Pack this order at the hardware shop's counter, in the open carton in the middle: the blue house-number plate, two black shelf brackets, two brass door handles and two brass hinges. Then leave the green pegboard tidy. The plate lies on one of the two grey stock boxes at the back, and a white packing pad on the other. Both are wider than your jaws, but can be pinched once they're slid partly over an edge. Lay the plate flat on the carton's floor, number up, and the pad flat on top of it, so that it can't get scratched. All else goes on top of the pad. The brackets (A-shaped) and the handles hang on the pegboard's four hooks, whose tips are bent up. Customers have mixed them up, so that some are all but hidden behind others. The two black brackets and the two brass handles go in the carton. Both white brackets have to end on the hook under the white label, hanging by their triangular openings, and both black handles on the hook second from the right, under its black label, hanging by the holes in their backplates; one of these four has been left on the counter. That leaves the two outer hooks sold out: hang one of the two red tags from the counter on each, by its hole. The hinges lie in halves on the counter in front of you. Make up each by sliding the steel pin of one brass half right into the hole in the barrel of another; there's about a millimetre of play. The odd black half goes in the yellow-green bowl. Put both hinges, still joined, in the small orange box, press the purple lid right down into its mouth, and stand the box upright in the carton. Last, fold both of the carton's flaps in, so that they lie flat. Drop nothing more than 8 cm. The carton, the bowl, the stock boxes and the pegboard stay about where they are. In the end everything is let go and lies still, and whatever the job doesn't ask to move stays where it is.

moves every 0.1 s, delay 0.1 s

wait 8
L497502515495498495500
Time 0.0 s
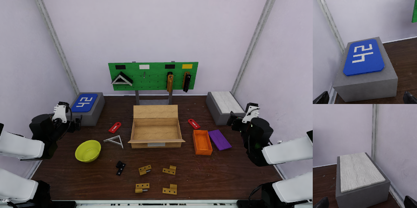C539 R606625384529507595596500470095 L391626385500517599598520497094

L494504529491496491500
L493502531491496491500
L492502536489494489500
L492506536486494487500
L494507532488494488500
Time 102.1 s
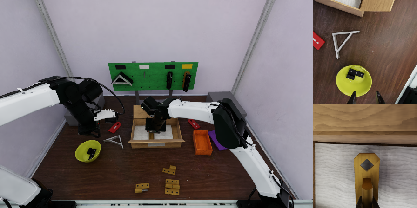C539 R493658379479593531598519508011 L439619348519598507532501405024

R501498499
R501498500
R501498500
R500498499
R501498499500500500518
R501498500500500500518
R501498500500500500516
hold
R501504499
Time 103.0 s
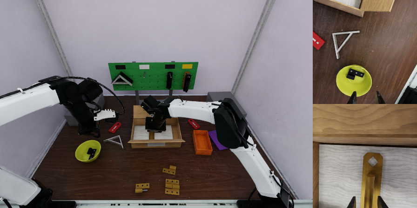C539 R492657379478592531598520508027 L439619348519598507532501405024

R502505499
R502481499
R501457499
R504436501502501499500
R506425504506501499500
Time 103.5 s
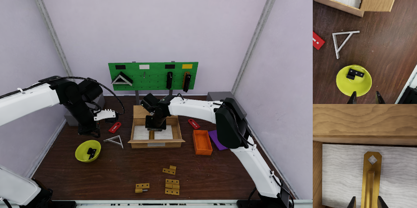C539 R492651379478592532598520508027 L439619348519598507532501405024

R522447506511503496500
R533466509517504494500
R539480514522505493500
R536483523527505495500
R528480532531506498505
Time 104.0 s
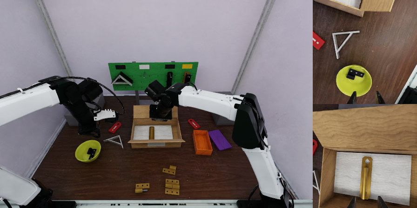C539 R500634380481588544598517509027 L439619348519598507532501405024

R526479537532506499505
R527477538533507499500
R527475538534507500500
R528473537534507500500
R528471536534507500500
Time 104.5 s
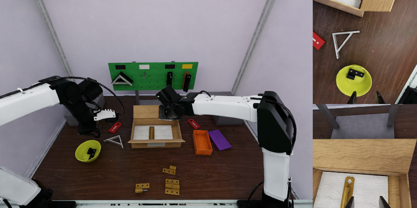C539 R512631388485570569599511510031 L439619348519598507532501405024

R528468536535507500500
R529468535535507500500
R529467533535507501500
R529466532534507501500
R529464530534507501500
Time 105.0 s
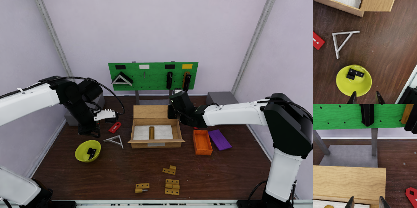C539 R523627398489544589599505510031 L439619348519598507532501405024

R529463528535507502500
R530463526535507502500
R531466525534507502500
R530472524533507501505
R529482522529507499505
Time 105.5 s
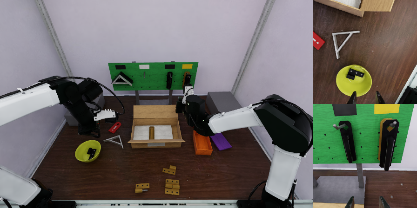C539 R534616408494508600600503505032 L439619348519598507532501405024

R521489515522505499500
R513492514517502499500
R506493514513501500500
R503499515510500499500
R502503517507500499500
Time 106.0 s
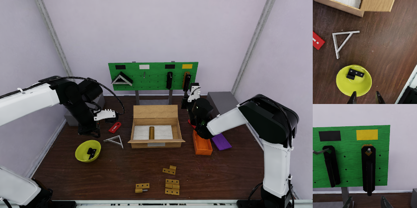C539 R543610414501485599600502499036 L439619348519598507532501405024

R500501517506499500500
R499498516506499500500
R498499515506499500500
R498503515505499500500
R498505514504499500500
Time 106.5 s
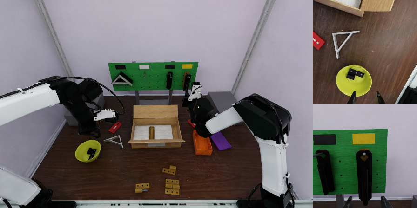C539 R544609417502480598600501499036 L439619348519598507532501405024

R498505511503499500500
R497505509
R496504507
R496505507
R496506507
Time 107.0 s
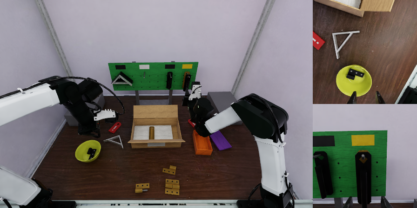C539 R545609419502477597600501499036 L439619348519598507532501405024

R496506507
R497507506
R499505504
hold
R500497501
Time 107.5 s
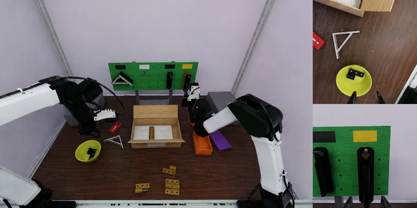C539 R544611421501477597600501500036 L439619348519598507532501405024

R500497500
hold
hold
hold
R500497508
R500495515499500499500
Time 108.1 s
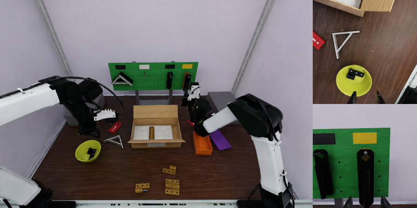C539 R544610421501476597600501500036 L439619348519598507532501405024

R500495518
R499501519497499498496
R498509517496499497495
R496512515495498497500
R496512511495499497500
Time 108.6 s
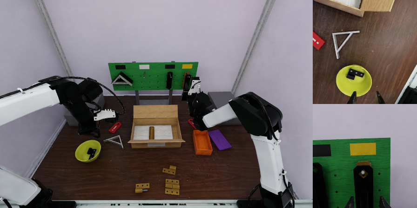C539 R544605427501473596600503499032 L439619348519598507532501405024

R497510510495499498495
R497508510496499499495
R497508511496499499500
R498509512496500499500
R499510510496500499500
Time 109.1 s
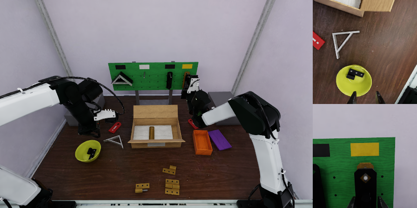C539 R544605430500473596600501500028 L439619348519598507532501405024

R499510507496500499500
R499510505496499499500
R499510503496499499500
R499509503497499499500
R499508503497500500500
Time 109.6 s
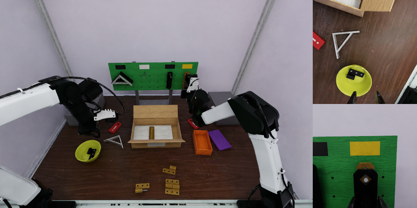C539 R544605432500474597600501500028 L439619348519598507532501405024

R499508503497500500500
R499508502
R500506501
R500504501
hold
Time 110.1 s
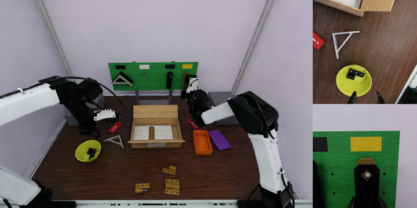C539 R543607432500476597600500500028 L439619348519598507532501405024

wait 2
R500498499
R500498499
R500498499
R500498500
R500498499
R500498499
R500498500
R500498500500500500473
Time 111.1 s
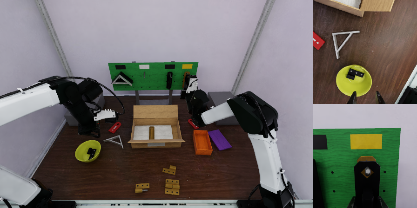C539 R543608432500477597600500501028 L439619348519598507532501405024

R500498499500500500473
R500498499501500500487
R500498500500500500491
R500498499500500500491
R500498500500500500491
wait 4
R500489497
R500480495501501500491
R501479486
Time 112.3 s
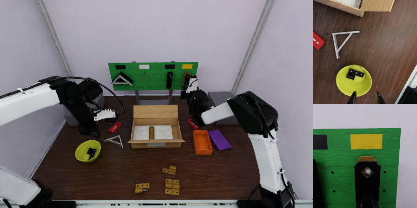C539 R543608432499477597600500501011 L439619348519598507532501405024

R501478476
R503475463
R502477452
R503477461503502501491
R489481470504502502491
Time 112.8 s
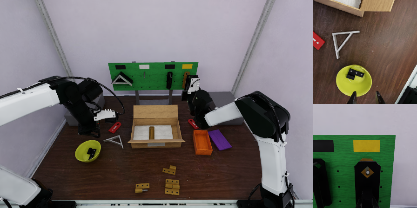C539 R543604424499480598600499501011 L439619348519598507532501405024

R476488479504502502491
R465498481502502500491
R459500487
R462502494503502500491
R471506500502503500491
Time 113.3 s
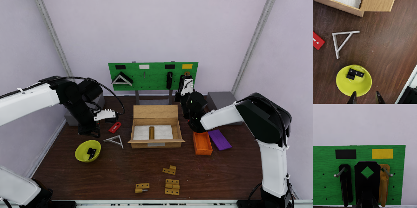C539 R531600416498478597600501502011 L439619348519598507532501405024

R478508500501504500491
R485506504501503500490
R489503506501503500490
R490504507
R492506506
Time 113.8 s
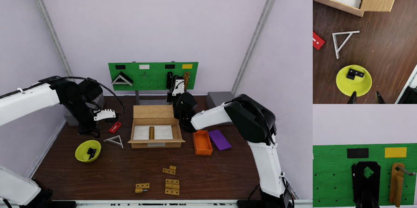C539 R524601418501476597600502500011 L439619348519598507532501405024

R492509505
R492510506
R492510507
R491510508
R493510506
